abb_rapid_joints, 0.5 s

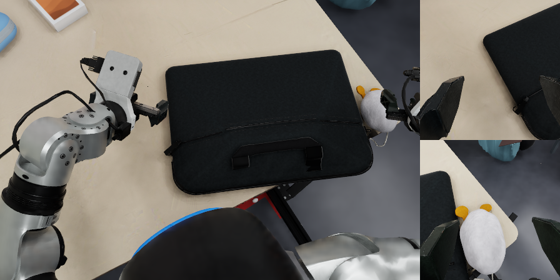R joints 59 -72 -48 3 96 24 -4, 166 -482 98, 63 -44 -64, -59 -81 -3, 76. L joints -82 29 -36 11 -82 73 17, 363 -38 165, 48 -55 -68, -75 -67 1, 80. Camera 50 1 695, 33 -18 -93, -48 -88 0
T_ROB_R: MoveAbsJ [59.3,-72.5,-48.1,2.8,95.7,23.8,-4.1], vmax, fine, tool0;
T_ROB_R: g_MoveTo 75.6;
T_ROB_L: MoveAbsJ [-81.8,28.7,-35.8,10.6,-81.5,72.6,17.3], vmax, fine, tool0;
T_ROB_L: g_MoveTo 79.6;

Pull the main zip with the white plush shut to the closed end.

T_ROB_R: MoveAbsJ [67.6,-59.1,-61.9,-11.4,90.3,29.5,-1.0], vmax, fine, tool0;
T_ROB_R: g_MoveTo 76.2;
T_ROB_L: MoveAbsJ [-82.0,28.4,-36.1,10.0,-82.2,72.5,18.3], vmax, fine, tool0;
T_ROB_L: g_MoveTo 79.8;
